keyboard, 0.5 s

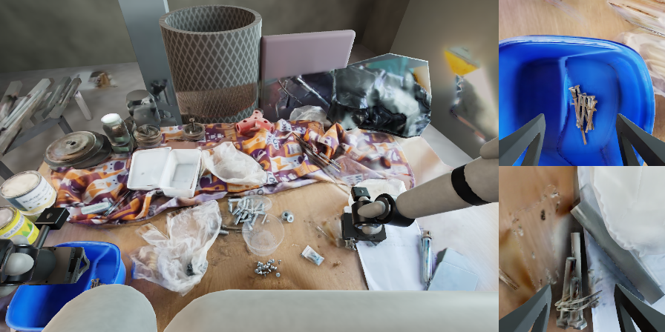R 309 655 368, 8 95 30, 99 -5 -10, 54. L -393 543 224, -2 92 38, 100 1 3, 61. Base. Camera 691, 0 71 70, 100 0 0

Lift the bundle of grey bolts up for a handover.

R> d4 f13 s3 l1
